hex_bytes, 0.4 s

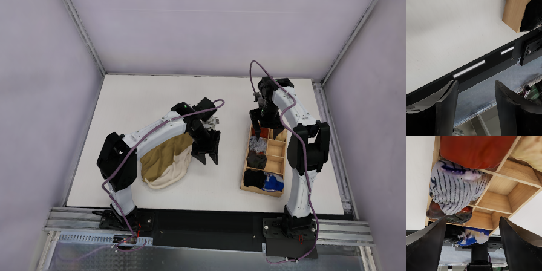R 255 860 495, 1 100 -5, 99 0 13, 62. L 29 829 380, 43 90 -11, 88 -44 -18, 40. Camera 973, 0 87 50, 100 0 0

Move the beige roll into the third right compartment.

86790F8147F982845A49880080080080080080089B
